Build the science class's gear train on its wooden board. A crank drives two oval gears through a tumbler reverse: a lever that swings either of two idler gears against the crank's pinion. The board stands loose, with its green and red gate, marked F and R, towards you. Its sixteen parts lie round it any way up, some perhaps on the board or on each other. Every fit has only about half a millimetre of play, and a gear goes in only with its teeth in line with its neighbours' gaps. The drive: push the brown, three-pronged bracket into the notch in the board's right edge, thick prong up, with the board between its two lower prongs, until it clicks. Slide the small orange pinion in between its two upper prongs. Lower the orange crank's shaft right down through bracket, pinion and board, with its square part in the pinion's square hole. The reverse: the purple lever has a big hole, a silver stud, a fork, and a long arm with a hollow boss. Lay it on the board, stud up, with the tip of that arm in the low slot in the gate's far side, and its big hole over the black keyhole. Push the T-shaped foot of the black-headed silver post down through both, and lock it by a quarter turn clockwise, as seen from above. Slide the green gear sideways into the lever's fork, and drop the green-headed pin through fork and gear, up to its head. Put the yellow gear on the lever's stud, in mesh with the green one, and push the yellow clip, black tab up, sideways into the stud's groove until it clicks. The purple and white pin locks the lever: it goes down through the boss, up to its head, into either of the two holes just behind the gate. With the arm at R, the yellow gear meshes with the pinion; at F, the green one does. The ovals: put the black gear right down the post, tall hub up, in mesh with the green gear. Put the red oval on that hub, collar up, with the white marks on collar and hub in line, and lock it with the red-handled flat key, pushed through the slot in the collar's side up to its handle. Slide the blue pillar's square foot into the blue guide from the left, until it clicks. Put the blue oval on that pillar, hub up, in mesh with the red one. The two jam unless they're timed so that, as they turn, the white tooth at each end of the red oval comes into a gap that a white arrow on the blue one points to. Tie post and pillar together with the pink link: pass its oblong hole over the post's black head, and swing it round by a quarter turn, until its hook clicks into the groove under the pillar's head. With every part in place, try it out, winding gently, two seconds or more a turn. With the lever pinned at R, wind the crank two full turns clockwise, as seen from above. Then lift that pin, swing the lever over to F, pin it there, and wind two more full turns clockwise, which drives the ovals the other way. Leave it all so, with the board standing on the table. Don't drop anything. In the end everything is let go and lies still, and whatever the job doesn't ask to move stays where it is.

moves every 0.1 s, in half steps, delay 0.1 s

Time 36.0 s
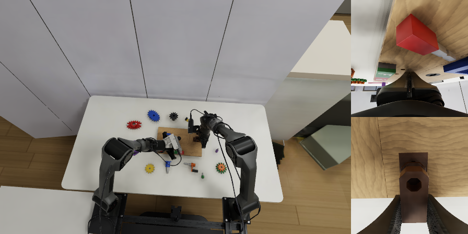C561 R539767362501600500507500600024 L506769354569567527465498594000

R478514508505498505490 L477568455486504520500
R478512512507498507490 L477568455486504520500
R477510516509498508490 L477568455486504520500
R481510517509498508490 L477568455486504520500
R491510515507500505490 L477568455486504520500
R491510515507500505490 L475568455486504520500
R491510515507500505490 L477568455486504520500
R491510515507500505490 L477568455484504520500
R491510515507500505490 L475568455484504520500
R491510515507500505490 L477568455486504520500
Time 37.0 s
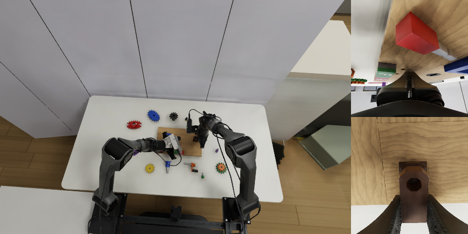C561 R537767362499600501506499600024 L506769354569567527465498594000

R491510515507500505490 L475568455486504520500
R491510515505500505490 L475568455486504520500
R493510515506502503490 L477568455486504520500
R494510513506502503490 L477568455486504520500
R496506510 L475568455486504520500
R499504504504500503490 L475568455486504520500
R502502500502500500490 L477568455486504520500
R507498497500500500490 L477568455484504520500
R507498497 L475568455484504520500
R505500497500500500514 L477568455486504520500
R507500497500500500512 L475568455486504520500
R507500497500500500509 L475568455486504520500
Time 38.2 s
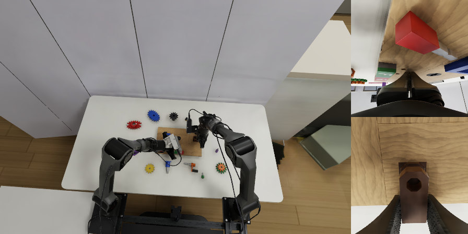C561 R536767363498600503505497600030 L506769353569567527465498594000

R518504491495500495500 L475568457486504520500
R526508488493500493500 L477568455486504520500
R524508488493500493500 L475568455484504520500
R522506490495500495500 L475568455486504520500
R518506489495500495500 L475568457486504520500
R514506490497500495500 L475568455486504520500
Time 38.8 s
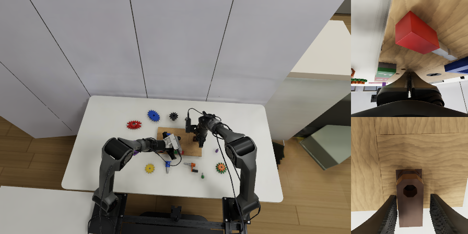C561 R535766363496600504506496600035 L506769353569567527465498594000

R509504493 L477568455486504520500
R503502496 L475568455486504520500
L475568457486504520500
L475568455484504520500
L475568455484504520500
R500490502 L477568457486504520500
R500480502 L475568457486504520500
R500474500 L475568457486504520500
